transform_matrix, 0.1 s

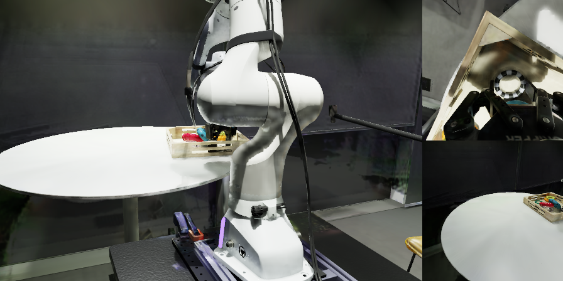R 572 -178 14, 0 0 -100, -30 95 0, 63. Camera -641 381 359, 89 -38 -23, -39 -92 0
matrix: -0.954 -0.300 -0.004 0.572 -0.300 0.954 0.002 -0.178 0.003 0.003 -1.000 0.014; gripper: 0.063

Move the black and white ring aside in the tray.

matrix: -0.951 -0.309 -0.004 0.566 -0.309 0.951 0.002 -0.182 0.003 0.003 -1.000 0.020; gripper: 0.022
